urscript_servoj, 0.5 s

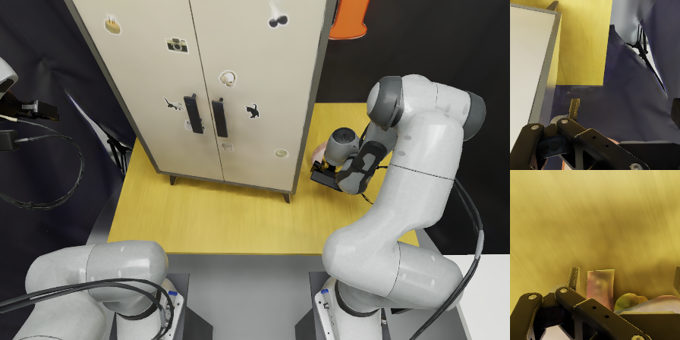R joints -19 50 4 -123 -72 176 84, 484 -320 39, 9 -4 -100, 46 89 1, 88. L joints 6 -52 27 -151 11 127 25, 349 493 593, 48 2 -88, -1 100 2, 88. Camera -153 -26 1139, 53 0 -85, -1 -100 -1
servoj([-0.3246, 0.8760, 0.0778, -2.1516, -1.2605, 3.0660, 1.4718]) # right
rq_move(0) # right
servoj([0.1114, -0.9150, 0.4705, -2.6349, 0.1965, 2.2247, 0.4311]) # left
rq_move(0) # left

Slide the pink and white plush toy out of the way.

servoj([-0.3503, 0.8925, 0.1007, -2.1221, -1.2257, 3.0454, 1.4197]) # right
